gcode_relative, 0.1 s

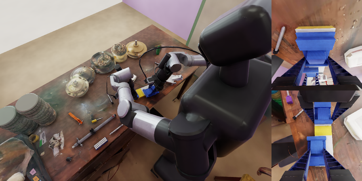R 345 -84 41, 19 46 -87, 93 -36 1, 42. L 412 11 15, -9 -24 -97, 93 -37 0, 70. Camera 49 386 910, 37 -39 -85, -72 -69 0

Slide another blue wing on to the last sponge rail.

T1 G91 G1 X2.5 Y-1.1 Z-0.2 A0.0 B0.0 C0.0 S0.0
T2 G91 G1 X0.0 Y0.0 Z0.0 A0.0 B0.0 C0.0 S29.0
